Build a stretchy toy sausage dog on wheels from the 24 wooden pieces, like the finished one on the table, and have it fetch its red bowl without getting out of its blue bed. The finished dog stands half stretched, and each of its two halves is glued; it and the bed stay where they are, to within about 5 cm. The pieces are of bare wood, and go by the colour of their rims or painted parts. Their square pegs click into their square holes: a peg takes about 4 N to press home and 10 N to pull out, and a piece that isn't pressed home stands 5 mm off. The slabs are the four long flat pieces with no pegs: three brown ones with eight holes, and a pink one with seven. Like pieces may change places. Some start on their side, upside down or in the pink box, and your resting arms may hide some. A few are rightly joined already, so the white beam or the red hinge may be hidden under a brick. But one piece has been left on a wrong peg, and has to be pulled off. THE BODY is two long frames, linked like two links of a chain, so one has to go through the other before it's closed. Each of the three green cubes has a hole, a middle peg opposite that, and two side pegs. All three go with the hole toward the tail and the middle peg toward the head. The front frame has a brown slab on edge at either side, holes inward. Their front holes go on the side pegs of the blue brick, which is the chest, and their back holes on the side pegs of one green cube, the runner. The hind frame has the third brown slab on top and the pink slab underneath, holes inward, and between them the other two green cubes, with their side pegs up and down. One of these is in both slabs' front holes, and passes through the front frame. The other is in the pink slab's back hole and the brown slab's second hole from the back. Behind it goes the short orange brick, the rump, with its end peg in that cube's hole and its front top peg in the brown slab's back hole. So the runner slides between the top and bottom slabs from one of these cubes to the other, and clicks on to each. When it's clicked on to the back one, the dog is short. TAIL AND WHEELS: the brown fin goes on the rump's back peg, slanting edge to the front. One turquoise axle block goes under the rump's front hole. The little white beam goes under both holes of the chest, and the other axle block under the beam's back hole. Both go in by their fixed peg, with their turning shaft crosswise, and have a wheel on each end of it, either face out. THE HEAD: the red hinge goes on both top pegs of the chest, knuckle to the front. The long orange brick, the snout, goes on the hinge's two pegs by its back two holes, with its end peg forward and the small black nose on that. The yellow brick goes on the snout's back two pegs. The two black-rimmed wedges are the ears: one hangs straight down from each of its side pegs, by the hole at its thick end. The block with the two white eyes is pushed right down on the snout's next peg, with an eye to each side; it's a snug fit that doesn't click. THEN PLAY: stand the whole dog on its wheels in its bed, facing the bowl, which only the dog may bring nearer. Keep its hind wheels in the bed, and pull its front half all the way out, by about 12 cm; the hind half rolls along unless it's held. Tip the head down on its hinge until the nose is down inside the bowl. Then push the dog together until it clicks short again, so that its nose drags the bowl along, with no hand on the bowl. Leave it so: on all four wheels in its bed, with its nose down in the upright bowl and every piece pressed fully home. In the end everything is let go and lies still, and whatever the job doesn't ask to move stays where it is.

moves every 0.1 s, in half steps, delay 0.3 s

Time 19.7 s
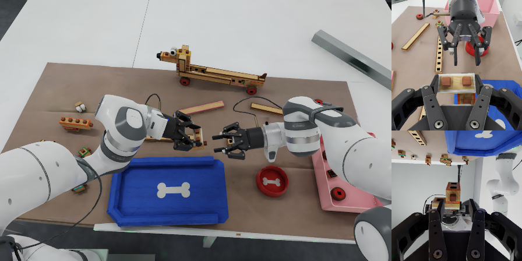C558 R517697355402518491509502400046e596610269 L505694360582557506507500400063e403609260

R488520505496504500500
R492514502
R498506502
hold
R502496504
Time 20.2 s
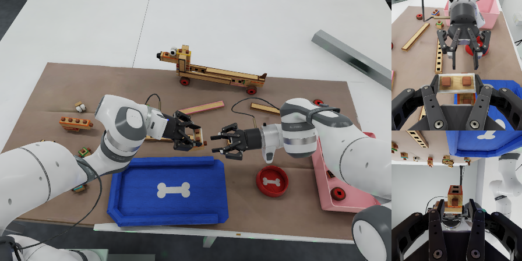C558 R515700356402518493507501400047e595611270 L505694360582557506507500400063e403609260

R502494502
R502494502
R482498501502500502500
R464502500
R452506499
R458510496
R460510498
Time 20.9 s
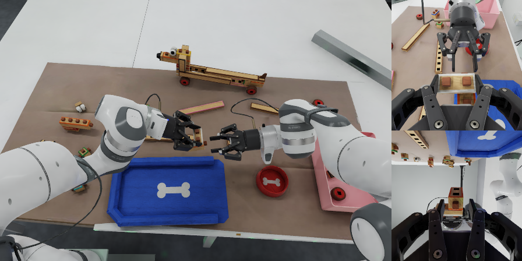C558 R515701356402517494506500400047e595611271 L505694360582557506507500400063e403609260

R466510502500500502500
R468508504
R470510504
R476508503
R476506505
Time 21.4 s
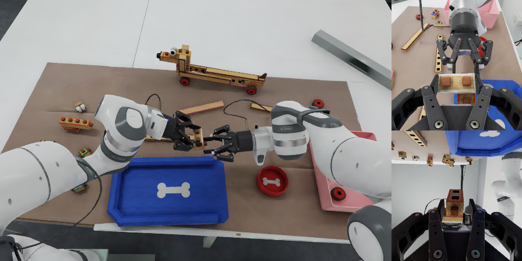C558 R508701355401516495505501400047e593611271 L505694360582557506507500400063e403609260

R476506505
R474506505
R476506503
R480506503
R486506505
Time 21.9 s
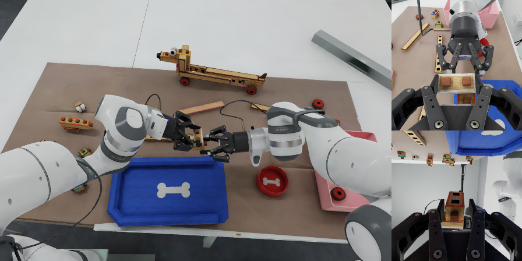C558 R504702355401516495505501400047e593611272 L505694360582557506507500400063e403609260

R488504505
R490504505
R492504504
R494502504
hold
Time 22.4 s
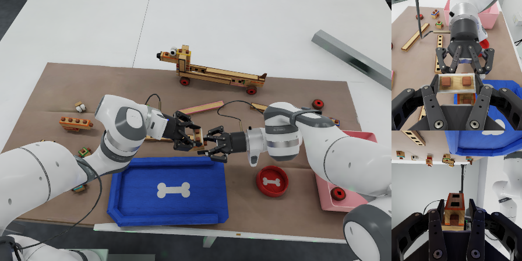C558 R503702355401516495505501400047e592612273 L505694360582557506507500400063e403609260

hold
hold
hold
hold
hold
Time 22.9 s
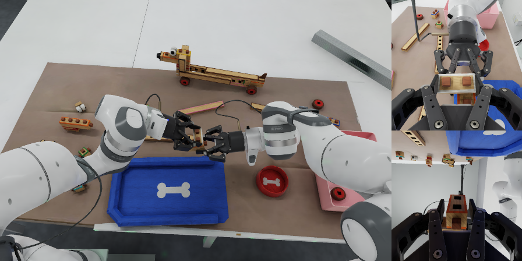C558 R501703356401516494506501400047e592612274 L505694360582557506507500400063e403609260

hold
R504498498500500500460
R502498498500500500460
R502498496500498500460
R502498498500498500468
R502498498500498500468
R502498498500498500468
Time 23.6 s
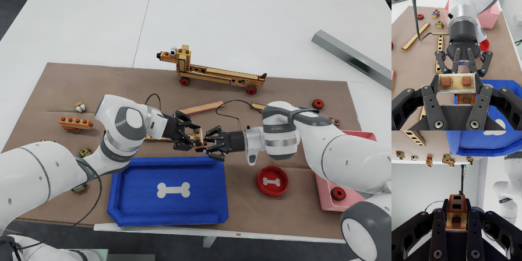C558 R501703356401516495506501400032e592612274 L505694360582557506507500400063e403609260

hold
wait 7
R502504498 L500496500
R502508500 L498492500
R502512500 L498488500
R502516500 L496484500
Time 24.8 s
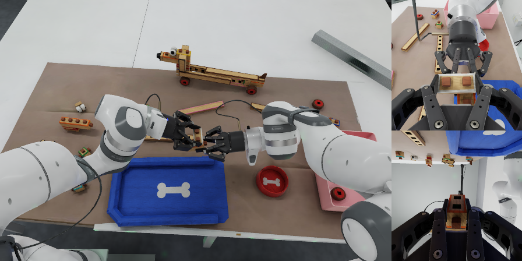C558 R502703356401516494506501400032e592612274 L505694360582557506507500400063e403609260

R502522500 L496480500
R504526500 L494476500
R504530502 L494472500
R504534502 L492468500
R504534502 L492468500
R504534502 L494468500
R506534502 L494468500
R506534504 L494468500
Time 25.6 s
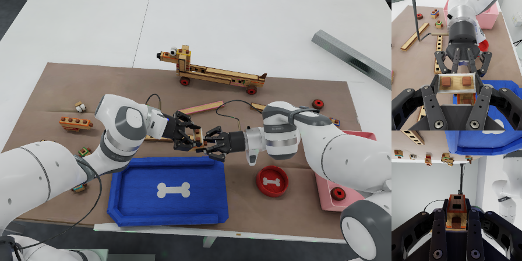C558 R502703355401514494507501400032e592612275 L505694359582557505507499400063e403609260

R506534504 L494468500
R506534504 L494468502
R506534504 L494468502
R506536504 L494470500
R508540502500504494490 L496474500
R510544501500504492490 L498478500
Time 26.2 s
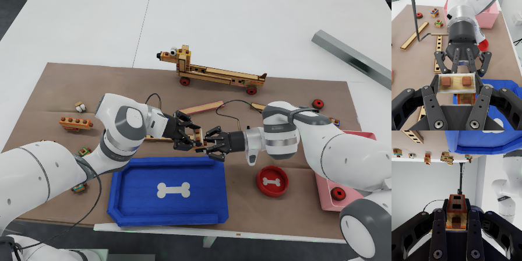C558 R501702355401513493507501400032e592613275 L505693359581558505507499400063e403609260

R512550501500506492490 L500484500
R512552501498506492490 L500486500
R514554501497506490490 L500488500
R514556501497506490490 L502490500
R514558501497506490490 L502492500
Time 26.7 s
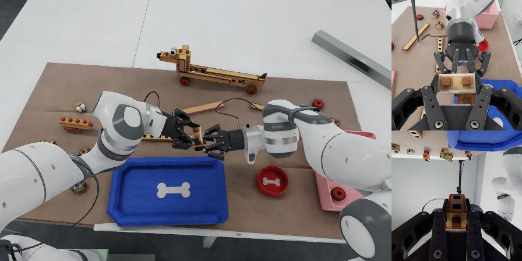C558 R501700356401512492508503400032e592613275 L504691360581558505506500400063e403609258

R514560501497506490490 L502494500
R514562501497508488490 L502496500
R516568501497508488490 L502490500502498498490
R516574501497508488490 L500484500506498500490
R516580501497508488490 L500478500508498500490
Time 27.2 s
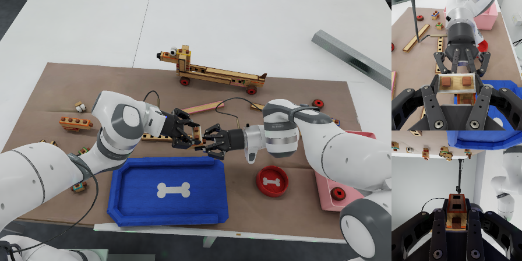C558 R500699355401511492509503400032e592613275 L504690360582558505506500400063e402609258

R518586501497508488490 L498474500510498499490
R518588503497508486490 L500478500498500498490
R520590503497508486490 L500482502486502499490
R520592505495508486490 L502484504492500504490
R522592507495510484490 L504484504501500510490
R525594509495510484490 L506484508504498496490
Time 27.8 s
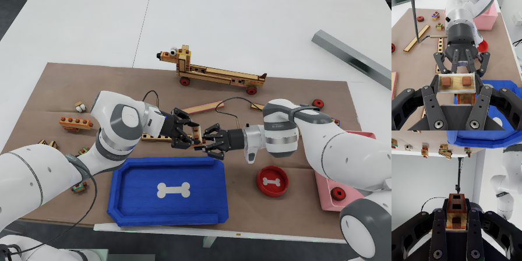C558 R500698355401509491510504401032e592613275 L504689359582558506506500400063e402609257

R527594510495510484490 L506484508505498482490
R527594510495510484490 L506484508505498486490
R522588507495510486490 L504490506506498496490
R508550500498504494490 L502524502502498506490
R498514498 L502552502499498510490
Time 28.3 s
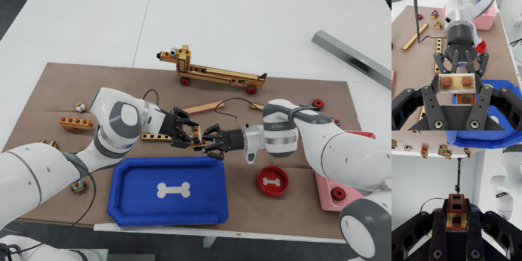C558 R501701355401511492509503400032e592613276 L504686359582557504506498400063e402609256

R494490498 L502570504497498510490
R494478500 L502576506497500512490
R494478500 L502576506497500512490
R496480500 L502576506497500512490
R498484498 L502572508497498510490
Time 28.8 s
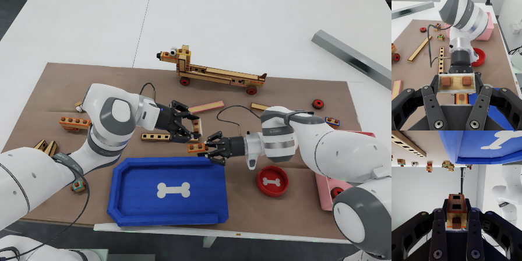C558 R503712356401516494506500400032e591615281 L504677359585553506506501400063e400609252

R500490498 L503560510498498508490
R502496498 L503538510
L502518508
R502504498 L500500506
R502504498 L500490504
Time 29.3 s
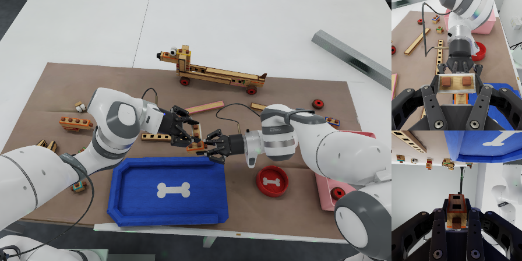C558 R502709356401516494507503400032e591614279 L504686359582557505507499400063e401609255

L500488502
L500490502
L500492500
L498494500
L498496498
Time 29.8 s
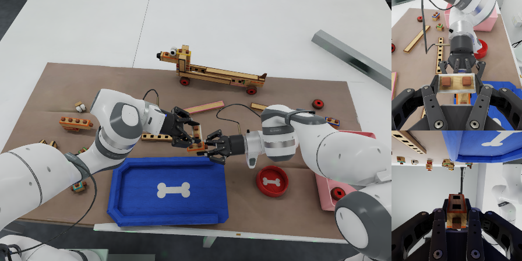C558 R503710356401516494506502400032e591614279 L504688360582557506507500400063e402609257

hold
hold
hold
hold
hold
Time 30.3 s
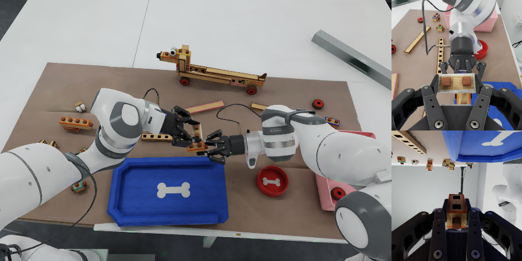C558 R503710356401516494506501400032e591614279 L504687360582557506507501400063e402609257

L498498496
L500498496
L500498496
L500500496
L500500496
L498502496
L498502496
R505506490499502486490 L492488494494496502490
R513512479496506470490 L486474493488492505490
R520516469495508456490 L475482485479484511490
R524512457495506450490 L465496480469476516490
R529510448495504446490 L459516476463470520490
R533512448497504446490 L452532473461466520490
R535518450497504446490 L452540473461466522490
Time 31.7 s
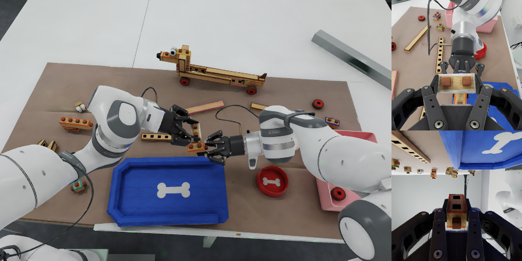C558 R503712356403524498502499400032e591613275 L503685359581558506509498400063e401609255

R535522452495504446490 L452542471461466522490
R535524454495504444490 L452542471459466522490
R534524456495504444490 L452540473459466522490
R534522460497504446490 L452540473461464524490
R534520460497504446490 L452540475461464524490
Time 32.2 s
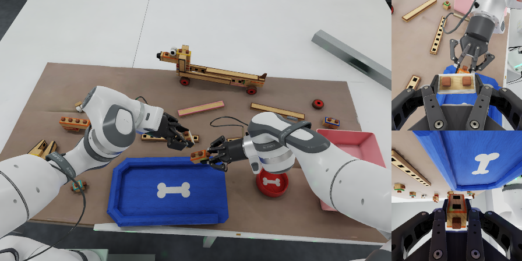C558 R507714349416553502495496400032e592608258 L496689355573568505527477406063e400609249

R534522462497504446490 L454540473461464524490
R534522464497506446490 L454540473461466524490
R532524468497506446490 L454540475463466524490
R534524470497506446490 L455538477463464524490
R537526474497506446490 L455538477463464524490
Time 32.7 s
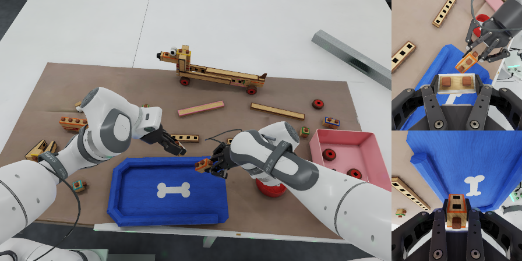C558 R512718341440580502488494401032e593608247 L488697349562578499550459424063e400610246

R539526478499506446490 L454538475463464524490
R537526480497506446490 L454538475463464524490
R535524482495506446490 L455538477463464524490
R529528490495506448490 L455538477463466524490
R524532499495506450490 L455538477463466524490
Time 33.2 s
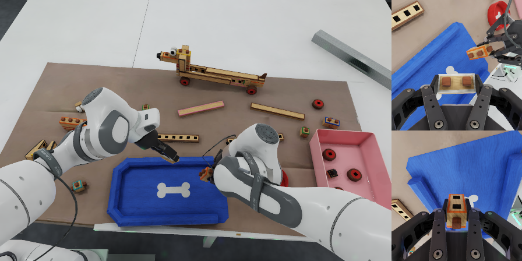C558 R516723335465594502482495402032e591608242 L481703344554584491567451444063e401610245

R514544507496504466490 L457540478461466524490
R505556514495500480490 L459542480461466524490
R501556520495498490490 L461544482461466524490
R501554524496498494490 L463546484461466524490
R499540524498496494490 L463546486459466524490
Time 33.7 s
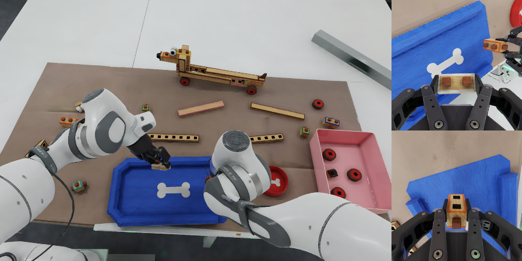C558 R521728329495600502475501403032e588608242 L472709338546587480582450470063e403610246

R499528520498496494490 L463546486459466524490
R497516518500496496490 L463546486459468524490
R497510518 L465548486459468524490
R497508518 L467548488459468524490
R497508518 L467550488459468524490
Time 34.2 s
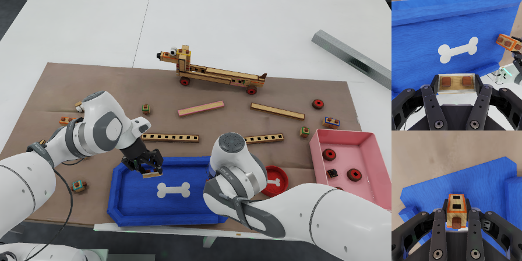C558 R521735329497600500475499403032e586608249 L463717332539586467591459502063e403609250

R497508516 L469550488459468524490
R495506512 L469550488457468525490
R494506508 L471552490457468525490
R496502504 L474554494457468523490
L480558497461470522490
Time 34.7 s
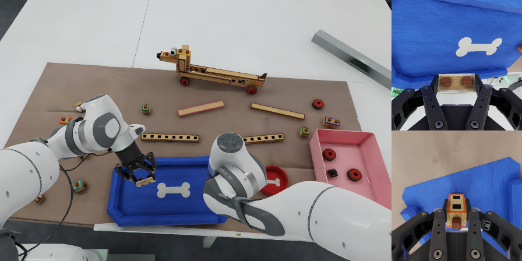C558 R521735331499600501476500403032e586608250 L456724327536581454593474528063e404609258

L486558503465472520490
R504496498 L492546506473480516490
R504498498 L499542514483486511490
R504498498 L501538520490492507490
R504498498 L503536524494496506490
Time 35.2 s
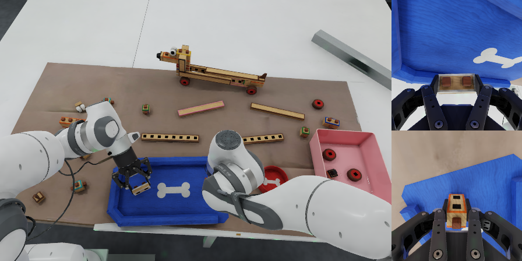C558 R520736332498600500476499403032e586609253 L451733323536574443588494548063e403610268

R504498498 L503532524496496504490
R504498498 L503528524
R504498498 L503528524
R504498498 L503528524
R504498498 L503530522
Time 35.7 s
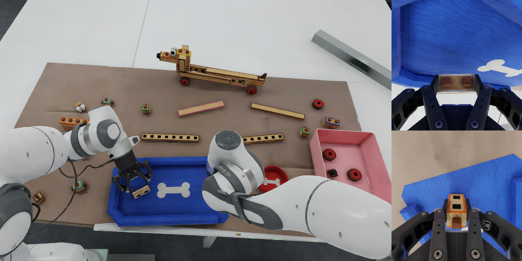C558 R520736332498600500476499403032e586609253 L451738322537571440586498551063e403611274

R504498498 L503528522
R504498498 L503524520
R504498498 L503518520
R504498498 L503516520
R504498498 L503514520
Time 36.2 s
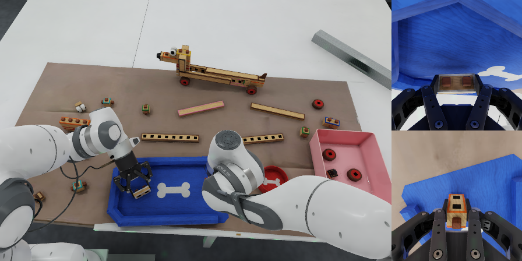C558 R520736332498600500476499403032e586609253 L451741322537571440585499552063e402611277

R504498498 L503514520
R504498498 L505512518
R504498498 L505508514
L505504510
L502502504
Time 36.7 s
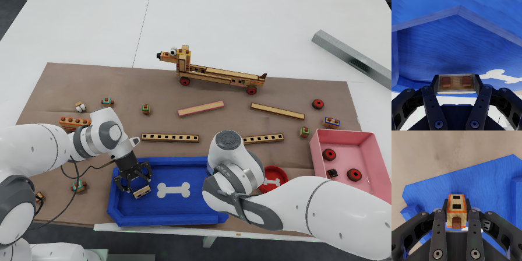C558 R520736332499600500476500403032e586609253 L451742323537571441585499552063e402612278

hold
L500496496
L500496496
L498496496
L498496498
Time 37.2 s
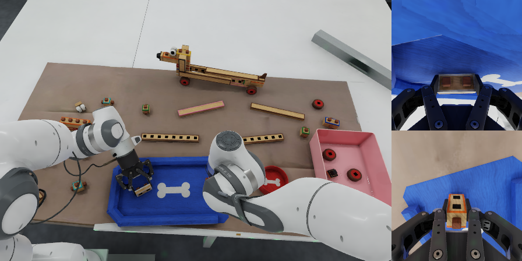C558 R521736332499600501476500403032e586609252 L451743325537571440585500552063e402613282

L498496498
L498496498
L498496498
L498496498
L498496498
L498496496
L498498496
L498500494
L498500494
L498502494
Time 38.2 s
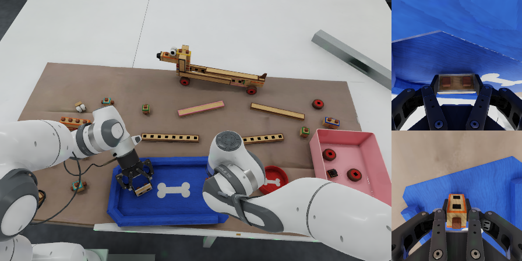C558 R521736332499600500476500403032e586609252 L451743325537571440585500552063e402613282

L500500496
hold
hold
hold
hold
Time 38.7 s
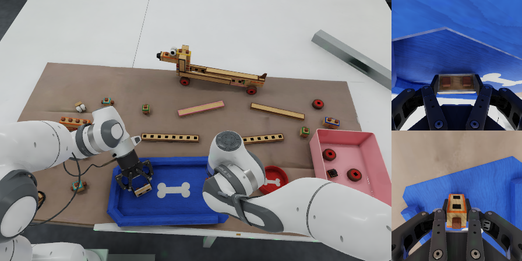C558 R521736332499600500476500403032e586609252 L451743325536571440585500552063e402612281

R498496500498498500490
R498490500
R494484500500480500490
R492480504500462500490
R492478504500448502490
R494476506500444500490
R496482506500442500490
R494486506500440500490
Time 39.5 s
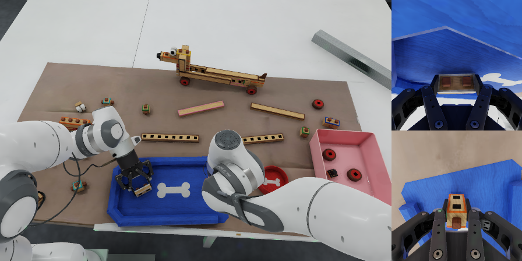C558 R520735332499600500486499401032e586609252 L451743325536571440585500552063e402612281

R494492506500440502490
R496494506500440500490
R496498506500440500490
R494498508500440500490
R492500508500438500490
